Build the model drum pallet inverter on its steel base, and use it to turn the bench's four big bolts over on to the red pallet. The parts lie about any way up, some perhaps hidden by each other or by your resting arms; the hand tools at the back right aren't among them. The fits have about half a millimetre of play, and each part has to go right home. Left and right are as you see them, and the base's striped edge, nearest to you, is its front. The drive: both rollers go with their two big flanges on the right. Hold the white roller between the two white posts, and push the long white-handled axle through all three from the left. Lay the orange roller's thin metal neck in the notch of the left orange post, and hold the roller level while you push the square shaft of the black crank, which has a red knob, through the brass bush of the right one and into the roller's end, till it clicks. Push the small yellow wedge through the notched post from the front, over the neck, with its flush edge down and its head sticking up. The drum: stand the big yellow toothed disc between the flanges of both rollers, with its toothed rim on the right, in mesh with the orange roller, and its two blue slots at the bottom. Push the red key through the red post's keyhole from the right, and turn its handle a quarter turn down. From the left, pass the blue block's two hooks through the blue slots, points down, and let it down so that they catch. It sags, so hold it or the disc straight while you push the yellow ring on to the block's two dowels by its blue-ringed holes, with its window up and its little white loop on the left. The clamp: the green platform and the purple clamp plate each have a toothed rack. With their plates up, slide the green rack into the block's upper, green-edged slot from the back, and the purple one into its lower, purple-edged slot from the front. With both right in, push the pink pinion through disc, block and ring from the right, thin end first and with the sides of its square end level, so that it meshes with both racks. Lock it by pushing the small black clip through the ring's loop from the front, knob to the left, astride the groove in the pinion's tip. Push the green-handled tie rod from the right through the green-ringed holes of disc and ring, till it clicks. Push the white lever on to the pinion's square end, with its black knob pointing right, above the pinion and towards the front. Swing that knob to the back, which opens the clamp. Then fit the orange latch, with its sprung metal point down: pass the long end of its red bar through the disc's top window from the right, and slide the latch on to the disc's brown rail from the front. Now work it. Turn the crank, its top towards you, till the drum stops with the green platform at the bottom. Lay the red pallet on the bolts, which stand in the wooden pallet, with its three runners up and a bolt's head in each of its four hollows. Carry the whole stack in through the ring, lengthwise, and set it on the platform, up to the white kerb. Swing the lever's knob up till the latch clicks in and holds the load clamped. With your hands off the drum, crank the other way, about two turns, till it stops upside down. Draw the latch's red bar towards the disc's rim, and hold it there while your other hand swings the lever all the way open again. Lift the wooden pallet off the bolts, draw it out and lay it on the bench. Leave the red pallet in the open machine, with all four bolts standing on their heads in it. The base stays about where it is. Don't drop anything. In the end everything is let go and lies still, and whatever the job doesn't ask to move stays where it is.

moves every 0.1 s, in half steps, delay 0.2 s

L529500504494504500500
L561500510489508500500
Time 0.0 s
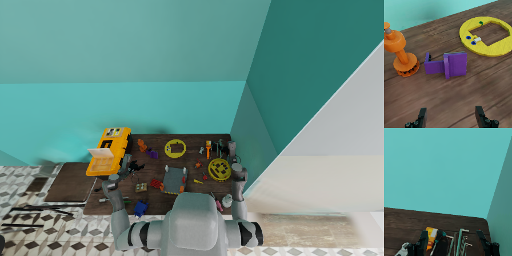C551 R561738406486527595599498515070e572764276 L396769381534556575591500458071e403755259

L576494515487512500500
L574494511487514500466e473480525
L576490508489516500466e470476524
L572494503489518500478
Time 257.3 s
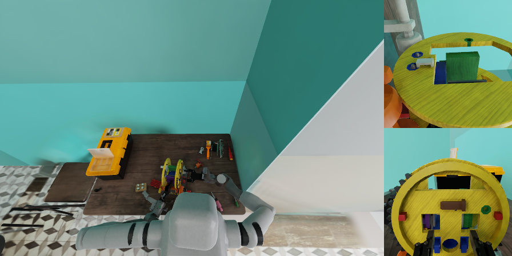C551 R483760352401497513513500599052e606743290 L464764342539500592501400500010e375718258

L499498509e504508488
L501498508e505510485
L498500507
L498500507
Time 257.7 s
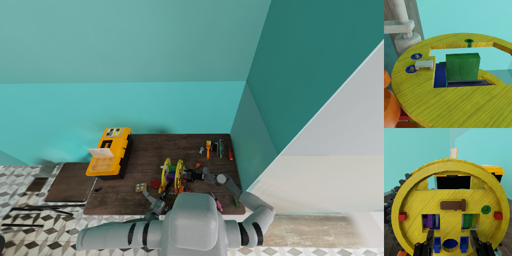C551 R483760352401497513513500599052e606743290 L464764343539500592501400500010e375719257

L501500508
L500500500
L500500500
hold
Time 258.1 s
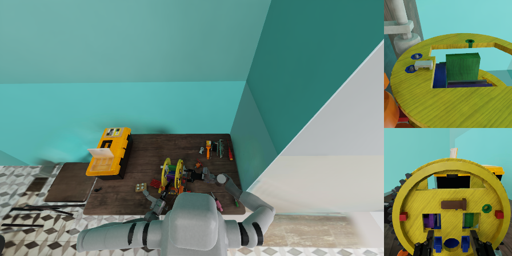C551 R483760352401497513513500599052e606743290 L464764344539500592501400499010e376719256

hold
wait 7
L500500500500500500514
L500500500500500500512
L500500500500500500509
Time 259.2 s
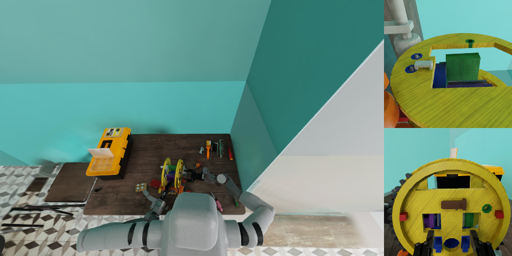C551 R483760352401497513513500599052e606743290 L464764344539500592501400500011e376719256

hold
hold
hold
L493500486
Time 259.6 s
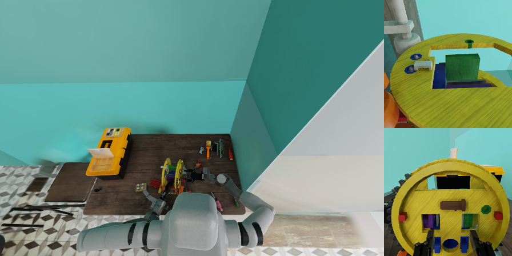C551 R483760352401497513513500599052e606743290 L464764344539500592501400500020e376719256

L487500471
L491506476
L492508479
L490504478
L491506476
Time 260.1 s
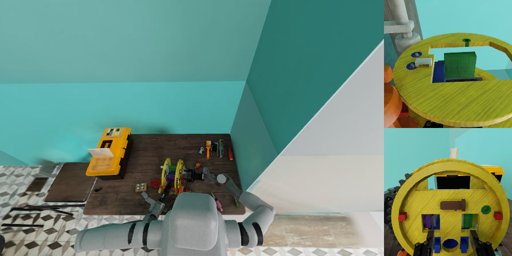C551 R483760352401497513513500599052e606743290 L462763340539499592501400498020e375716255

L492504479e499488485
L494504483e498490484
L493504486
L494504483
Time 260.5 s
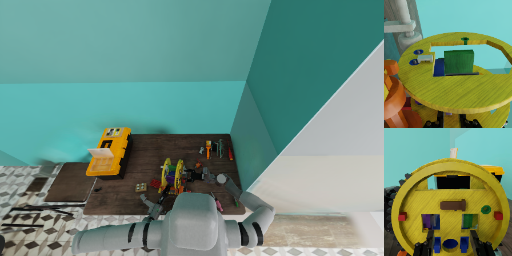C551 R483760352401497513513500599052e606743290 L460764336539500592501400499020e374714254

L494502485
L497504491
L498504494
L499504496
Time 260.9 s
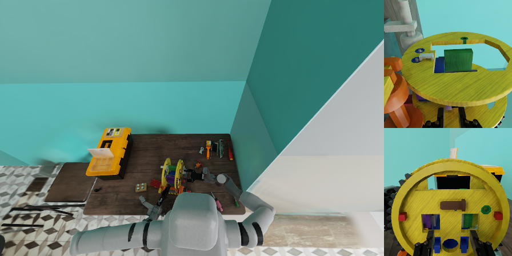C551 R483760352401497513513500599052e606743290 L460764334539499592501400499020e374713253

L499504498
L499504498
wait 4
L493498470494510507500
L488492445489518510500
L495498451485516495480
